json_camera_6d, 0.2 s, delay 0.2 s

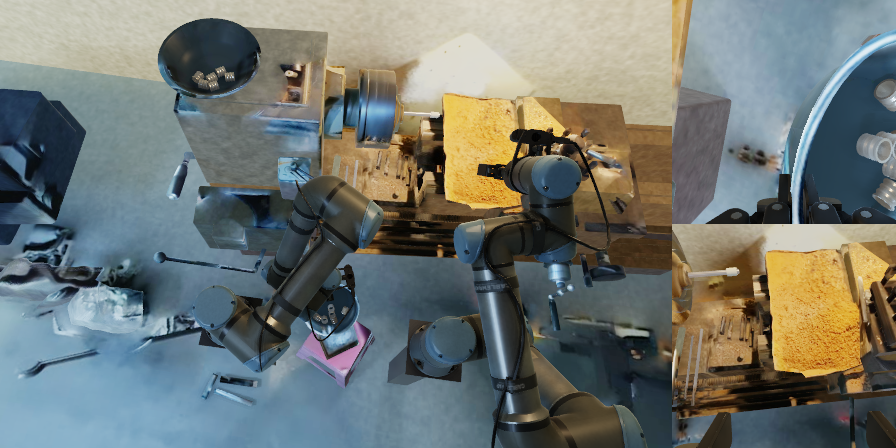R 402 -123 1139, 6 -15 99, 99 13 -4, 88. L -35 228 1788, -3 21 98, 19 96 -20, 10. Camera 2305, 0 -37 -93
{"right": {"position": [0.402, -0.123, 1.139], "rotation": [0.124, -0.980, -0.153, 0.991, 0.131, -0.039], "gripper": 0.088}, "left": {"position": [-0.035, 0.228, 1.788], "rotation": [0.981, -0.179, 0.071, 0.190, 0.961, -0.202], "gripper": 0.010}}

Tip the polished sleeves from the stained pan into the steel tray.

{"right": {"position": [0.402, -0.123, 1.139], "rotation": [0.124, -0.980, -0.153, 0.991, 0.131, -0.039], "gripper": 0.088}, "left": {"position": [-0.045, 0.285, 1.825], "rotation": [0.905, -0.394, 0.158, 0.390, 0.919, 0.059], "gripper": 0.000}}
